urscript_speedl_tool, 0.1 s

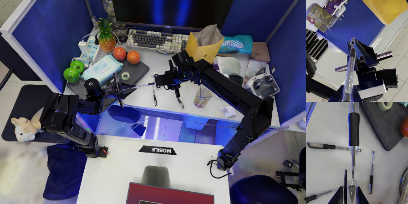R 71 715 495, -44 83 35, -22 -47 85, 13. L -79 716 460, 97 0 25, -16 -76 63, 8. Camera 894, 1 88 47, 100 -1 0

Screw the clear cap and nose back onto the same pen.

speedl(in_tool([0.014, -0.003, 0.007, 0.00, 0.00, 0.00]), a=5) # right
rq_move(255) # right
speedl(in_tool([0.000, 0.000, 0.000, 0.00, 0.00, 0.00]), a=5) # left
rq_move(255) # left
